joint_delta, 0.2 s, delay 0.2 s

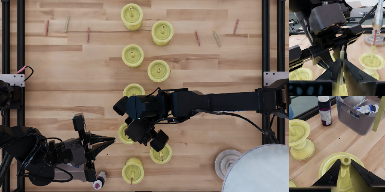R joints 4 116 80 -10 -32 -28, -125 44 111, -57 55 -61, 70 71 0, 10. L joints -39 87 34 36 -50 -7, -131 91 180, 21 -96 -20, -98 -19 -11, 3. Camera -7 -5 852, 0 0 -100, 0 -100 0

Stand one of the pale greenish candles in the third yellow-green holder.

R500500500500500500493 L524565482678559627497
